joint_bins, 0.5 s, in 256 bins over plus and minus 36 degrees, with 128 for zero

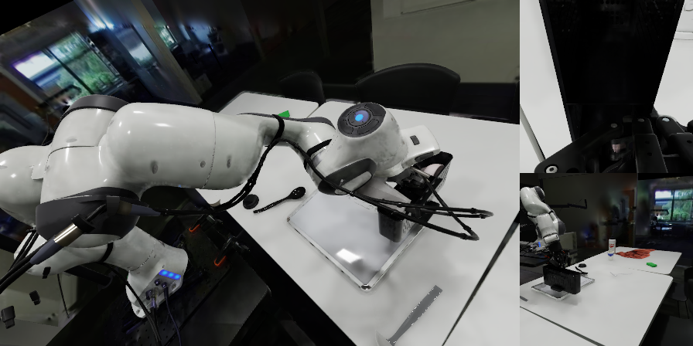R joints -63 53 29 -91 -18 158 -31, 633 -453 172, 42 -4 -91, 7 100 -1, 3. Camera 224 -607 703, 29 71 -64, 67 -63 -39

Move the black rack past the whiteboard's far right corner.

135 171 128 211 133 87 104 0
